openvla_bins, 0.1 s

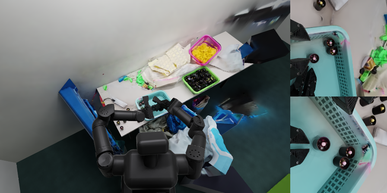R 64 115 1511, -59 23 77, 32 -81 49, 11. L 0 104 1393, -13 -7 99, 97 -20 11, 37. Camera 1388, 0 -51 -86

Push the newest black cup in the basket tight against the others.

124 128 129 128 128 128 24 123 137 123 133 128 129 89
